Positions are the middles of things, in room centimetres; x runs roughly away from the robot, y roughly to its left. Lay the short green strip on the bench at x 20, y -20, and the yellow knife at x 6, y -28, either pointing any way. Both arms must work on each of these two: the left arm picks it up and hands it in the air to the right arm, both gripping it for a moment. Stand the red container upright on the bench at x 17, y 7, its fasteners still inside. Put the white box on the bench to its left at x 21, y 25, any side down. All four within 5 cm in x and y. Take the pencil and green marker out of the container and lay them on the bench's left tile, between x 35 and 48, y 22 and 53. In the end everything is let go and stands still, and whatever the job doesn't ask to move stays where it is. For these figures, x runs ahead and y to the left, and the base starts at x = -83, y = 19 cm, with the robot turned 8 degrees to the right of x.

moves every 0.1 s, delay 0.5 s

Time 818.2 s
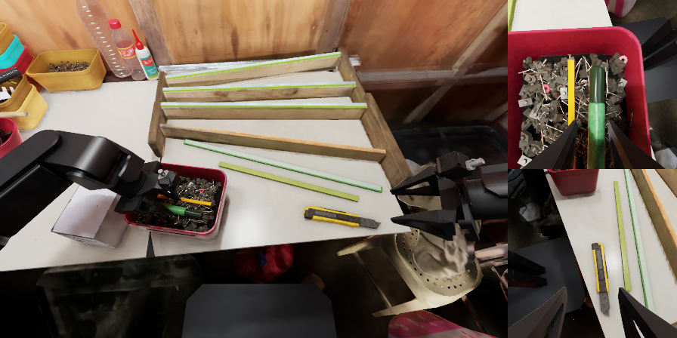C558 R558595286432570520529501596053e643530230 L455616294549587491481500402032e380569248

L501502496
L501500498
hold
hold
hold
hold
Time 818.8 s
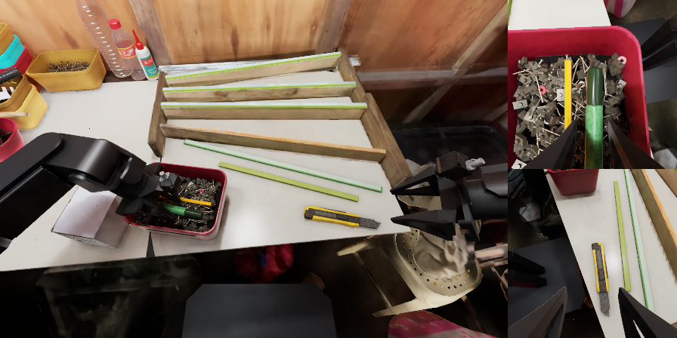C558 R558595286432570520529501596053e643530230 L456617293549587490481499402032e381569248

L500499499500500500477
L500499499500500500477
L500499500500500500489
L500499500500500500494
L500499500500500500494
L500499500500500500494
hold
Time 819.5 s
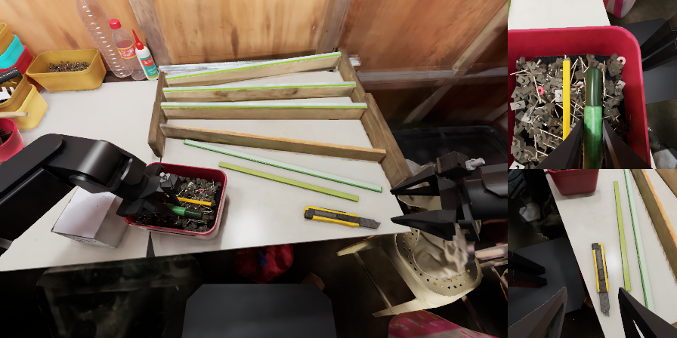C558 R558595286432570520529501596053e643530230 L456618293549587490481499402018e381570247

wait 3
L500485500
L500471500
L485466511502494500490
L467466526504487502490
L451477536503480502490
L447487542502477502490
L442495544500473502490
L440498542500473503490
